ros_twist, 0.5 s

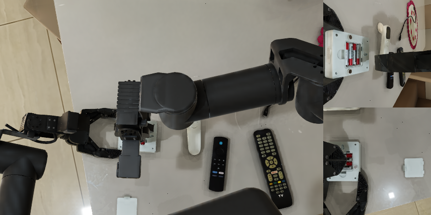R 313 76 90, -8 2 -100, 27 96 0, 0. L 334 97 15, -26 -87 -42, -96 28 0, 82. Camera 157 44 1074, 21 -5 -98, -23 -97 0

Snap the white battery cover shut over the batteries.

right_twist: {linear: {x: 0.001, y: -0.001, z: 0.001}, angular: {x: 0.00, y: 0.00, z: 0.00}}
right_gripper: {position: 0.000}
left_twist: {linear: {x: -0.024, y: 0.087, z: 0.070}, angular: {x: 0.14, y: -0.20, z: -0.10}}
left_gripper: {position: 0.101}
